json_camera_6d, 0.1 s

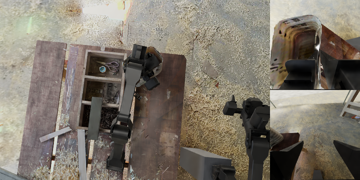R 463 37 1194, 8 -67 74, 99 12 0, 86. L 66 -91 1319, 38 -4 92, 50 85 -17, 3. Camera 1480, 1 -13 -99
{"right": {"position": [0.463, 0.037, 1.194], "rotation": [0.090, -0.730, -0.678, 0.993, 0.118, 0.004], "gripper": 0.086}, "left": {"position": [0.066, -0.091, 1.319], "rotation": [0.777, -0.526, -0.347, 0.500, 0.850, -0.169], "gripper": 0.003}}

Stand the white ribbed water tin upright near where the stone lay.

{"right": {"position": [0.463, 0.037, 1.194], "rotation": [0.090, -0.730, -0.677, 0.993, 0.118, 0.005], "gripper": 0.086}, "left": {"position": [0.065, -0.093, 1.315], "rotation": [0.774, -0.523, -0.357, 0.504, 0.850, -0.153], "gripper": 0.000}}
